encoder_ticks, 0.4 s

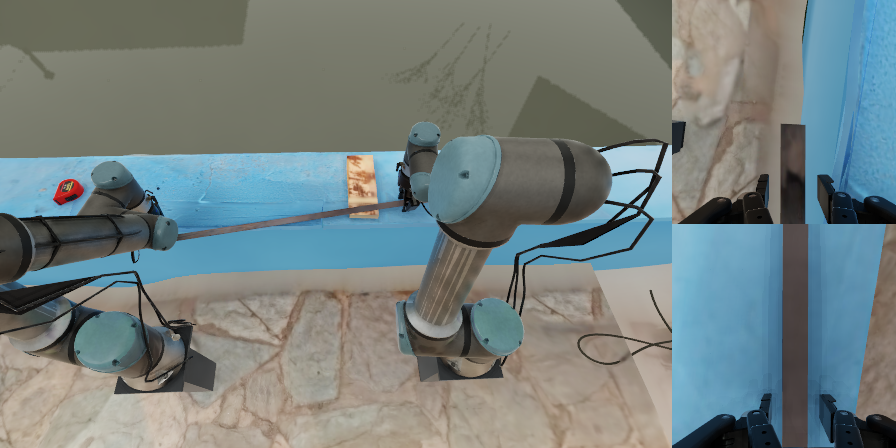R joints 86 -77 128 -141 -90 -102, 449 -300 26, 0 0 -100, -99 -13 0, 45. L joints 76 -89 145 -146 -90 68, 350 448 18, 0 0 -100, 99 13 0, 46. Camera -179 -41 984, 50 -3 -86, -4 -100 1
3024,1172,3506,441,1023,892,45,2909,1039,3695,388,1027,2824,46

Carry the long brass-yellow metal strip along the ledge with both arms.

3024,1176,3508,436,1023,892,6,2909,1045,3697,380,1027,2824,6
